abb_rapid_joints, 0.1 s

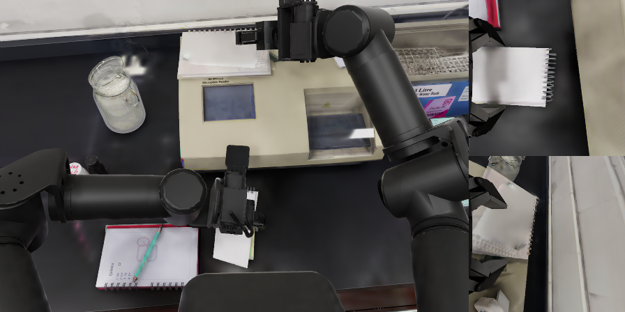R joints -84 -9 41 -51 -85 62 -30, 709 -14 249, 67 39 -64, 31 -92 -23, 83. L joints -84 35 -102 -116 150 8 77, 376 32 8, 20 -1 -98, -7 -100 0, 86. Camera 5 7 859, 54 3 -84, 2 -100 -3
T_ROB_R: MoveAbsJ [-84.0,-9.5,41.2,-50.8,-84.5,61.9,-29.9], vmax, fine, tool0;
T_ROB_R: g_MoveTo 82.8;
T_ROB_L: MoveAbsJ [-84.1,34.7,-101.9,-115.8,150.3,7.8,77.0], vmax, fine, tool0;
T_ROB_L: g_MoveTo 86.1;

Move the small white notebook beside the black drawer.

T_ROB_R: g_MoveTo 81.5;
T_ROB_L: MoveAbsJ [-86.7,34.8,-102.9,-116.7,152.3,7.1,76.5], vmax, fine, tool0;
T_ROB_L: g_MoveTo 70.1;
